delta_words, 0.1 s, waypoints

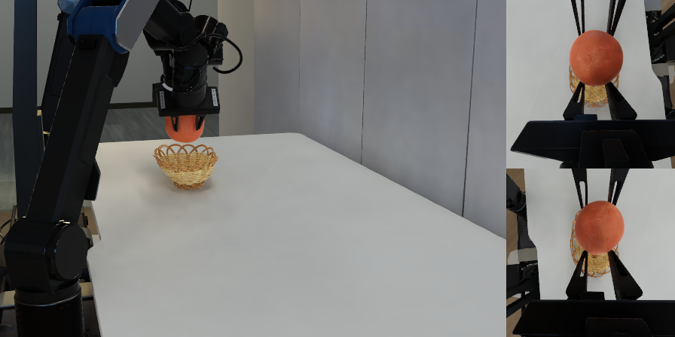R -122 230 1328, -11 70 70, 98 -2 18, 36. L -137 241 1404, 13 76 -64, -98 1 -18, 37. Camera 349, 0 23 97, 100 0 0

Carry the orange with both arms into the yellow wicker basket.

R down 23 away 3 tipaway 0 open 1 L down 17 near 2 tipnear 1 tipright 1 close 1
